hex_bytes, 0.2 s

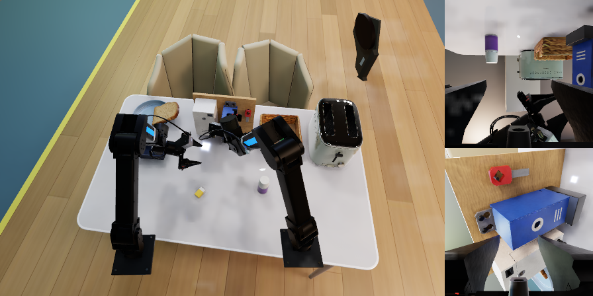R 16 888 683, -7 54 84, -13 83 -55, 53. L -123 951 573, 91 41 0, 0 -1 100, 83. Camera 1101, -2 84 53, 100 3 0

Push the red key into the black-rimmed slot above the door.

8507D180B77E7F362663780080080080080080000C
